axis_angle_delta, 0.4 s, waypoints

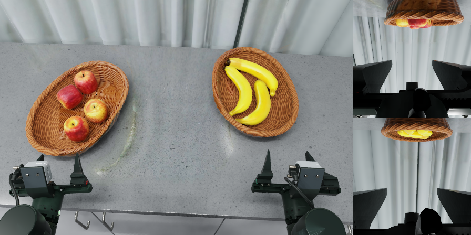R 267 -256 180, 100 -4 -5, 4 100 -2, 83. L 265 261 152, 99 5 -11, -6 100 -3, 80. Camera 3 -11 737, 55 1 -84, 1 -100 0

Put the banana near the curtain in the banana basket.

done
